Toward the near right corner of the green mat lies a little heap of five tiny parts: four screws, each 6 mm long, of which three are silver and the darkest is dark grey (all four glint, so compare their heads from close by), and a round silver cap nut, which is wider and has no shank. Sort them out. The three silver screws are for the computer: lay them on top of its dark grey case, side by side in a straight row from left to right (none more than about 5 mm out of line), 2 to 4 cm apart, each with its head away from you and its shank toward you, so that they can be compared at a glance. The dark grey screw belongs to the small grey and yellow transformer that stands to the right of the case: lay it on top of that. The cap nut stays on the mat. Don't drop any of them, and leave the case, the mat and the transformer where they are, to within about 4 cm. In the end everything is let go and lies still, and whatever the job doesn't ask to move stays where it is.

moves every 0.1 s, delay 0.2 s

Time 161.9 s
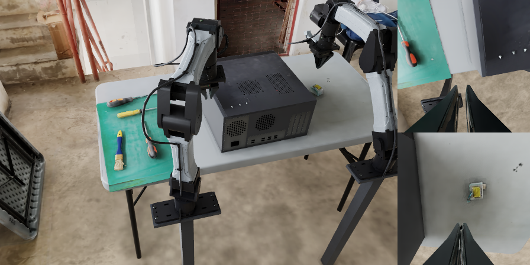C543 R620692545499600503592500539005 L505667465505598517599493513013

R509536511497499499500
R507536510497499499500
R506534509497499499500
R505529508
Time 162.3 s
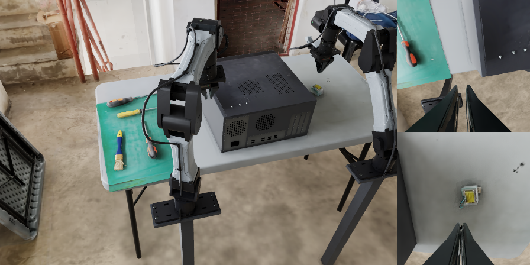C543 R623700548500600501592500538005 L505667465505598517599493513013

R503526507
R503524505
R503521504498500500500
R503518502
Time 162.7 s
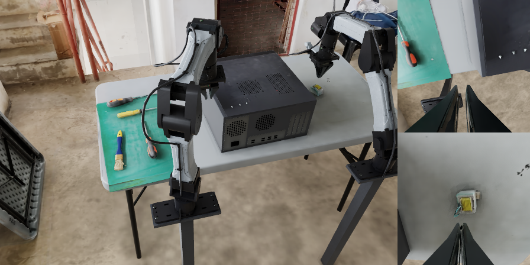C543 R625706550500600501592500539005 L505667465505598517599493513013

R503517502497500499500
R502518501497500499500
R502520501496500499500
R502519500496500499500
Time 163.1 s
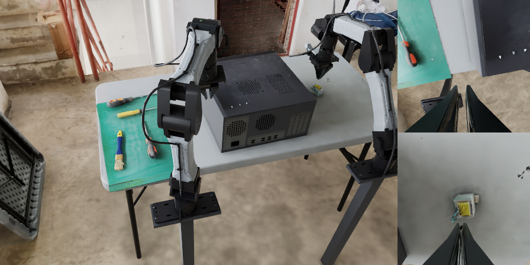C543 R625708551500600501592500538005 L505667465505598517599493513013

R503517500496500499500
R503514499497500499500
R502512498497499499500
R502511498497499500500
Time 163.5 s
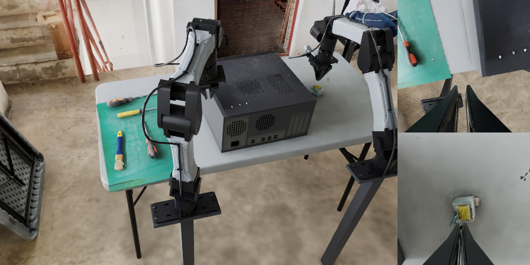C543 R625710551500600501592500538005 L505667465505598517599493513013

R502510498
R502509498497500500500
R501509498497500500500
R500507498
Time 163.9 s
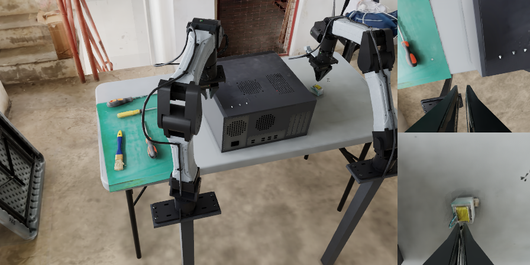C543 R626711551500600501592500538005 L505667465505598517599493513013

R499504498
hold
hold
hold
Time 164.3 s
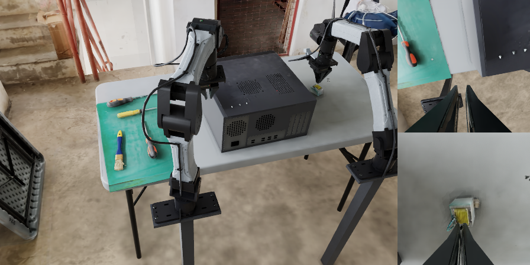C543 R626714551501600499592500538005 L505667465505598517599493513013

R500504499
R501508499
R501510499
R500509501
R500508503
R500506503
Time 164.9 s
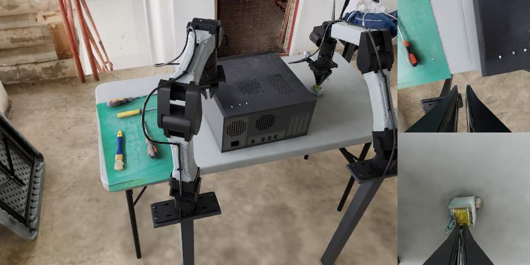C543 R627716550501600497592500538005 L505667465505598517599493513013

R500505503
R499504504
R499503504
R499503504
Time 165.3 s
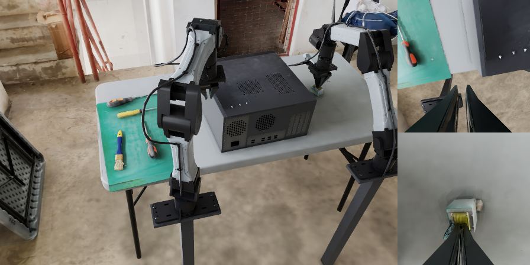C543 R627719550501600496592500538005 L505667465505598517599493513013

R499503503
R499503503
R499503503
R499503503
R499503503
R499503503
R499503503
R499503503
R500501502
R500499502
R500499501502500500514
R500499501502500500507
R501499502
R502499503
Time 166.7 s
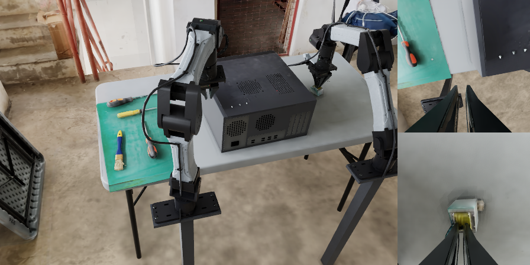C543 R626719549500600496592501539012 L505667465505598517599493513013

R501499502
R500499502
R501499502
R501493502
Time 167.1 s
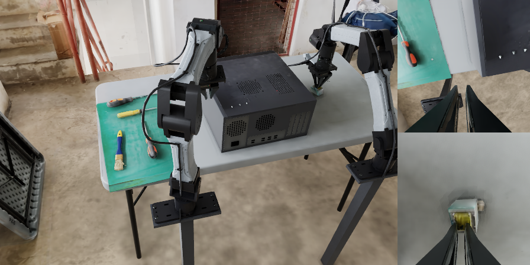C543 R627719550500600497592501539012 L505667465505598517599493513013

R500487501
R501475501
R501462501
R501453500
R502452496
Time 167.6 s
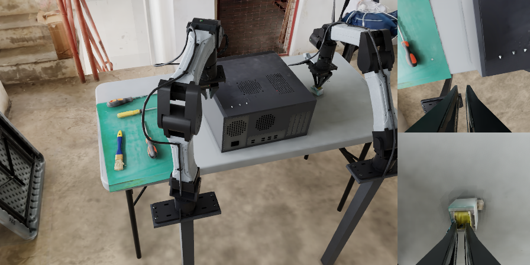C543 R627717550500600497592501539012 L505667465505598517599493513013

R503465492
R503477490
R503486491
R503488494
